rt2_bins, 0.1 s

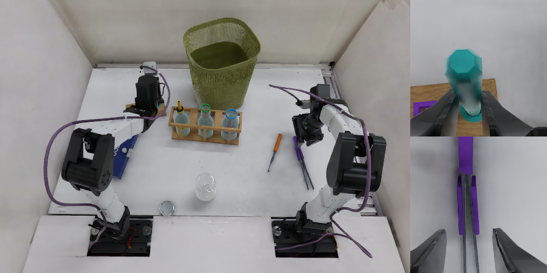R 310 -344 63, 21 1 -98, 11 -99 1, 34. L 491 225 149, 92 12 -36, 13 -99 0, 15. Camera -167 14 940, 50 1 -87, 0 -100 -1

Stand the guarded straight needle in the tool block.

0 128 128 128 128 128 128 159 128 128 128 128 128 128 255
